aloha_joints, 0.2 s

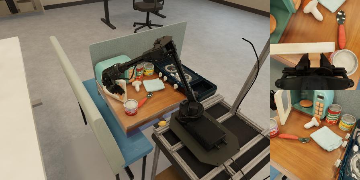R joints 45 26 6 -25 67 -59, 294 197 92, 17 -40 -90, -90 -43 2, 20. Camera -306 438 664, 66 -37 -66, -49 -87 0
[0.792, 0.454, 0.101, -0.430, 1.169, -1.027, 0.38]

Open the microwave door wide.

[0.846, 0.579, -0.126, -0.339, 1.346, -0.816, 0.29]
